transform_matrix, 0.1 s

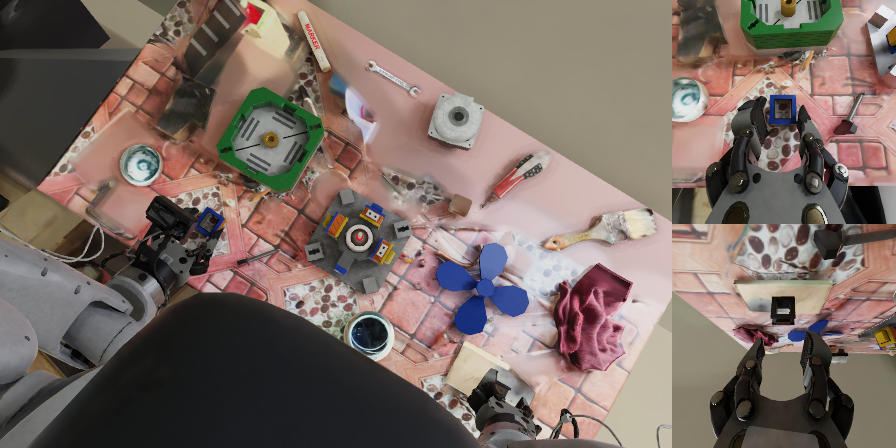R 247 -252 87, 41 2 -91, -6 100 -1, 52. L 214 271 24, 82 -1 -58, -1 -100 0, 38. Camera 198 8 1078, 13 8 -99, 54 -84 0
right matrix: -0.912 -0.055 0.405 0.247 -0.053 0.998 0.017 -0.252 -0.406 -0.006 -0.914 0.087; gripper: 0.052
left matrix: 0.578 -0.013 0.816 0.214 -0.010 -1.000 -0.009 0.271 0.816 -0.003 -0.578 0.024; gripper: 0.038

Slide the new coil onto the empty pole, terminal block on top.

right matrix: -0.913 -0.054 0.404 0.247 -0.051 0.999 0.018 -0.251 -0.404 -0.005 -0.915 0.087; gripper: 0.053
left matrix: 0.577 -0.013 0.816 0.214 -0.010 -1.000 -0.009 0.271 0.816 -0.003 -0.578 0.031; gripper: 0.000
